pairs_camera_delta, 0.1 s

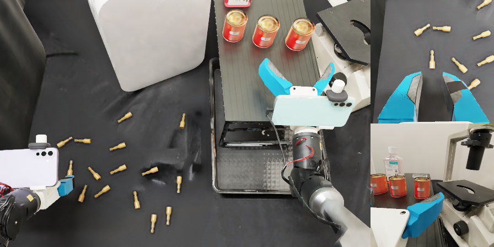R 269 -149 792, 11 -90 41, 99 12 -1, 141. L -308 139 826, -3 -5 100, 100 -1 3, 33. Camera 886, 2 -40 -92

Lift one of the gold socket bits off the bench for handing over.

L: position x=-1 y=-6 z=+18 rotation rx=-6.8 ry=+0.2 rz=-0.2 grip=-1
